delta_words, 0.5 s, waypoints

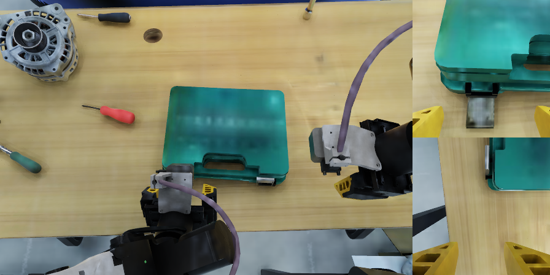R 205 426 125, -33 94 2, 5 0 100, 37. L -53 535 121, 6 62 78, 100 -5 -4, 76. Camera 578, -1 92 40, 100 1 0

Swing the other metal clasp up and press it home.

R down 1 tipaway 0 open 1 L left 13 down 31 near 5 tipnear 2 cw 1 tipleft 3 close 1
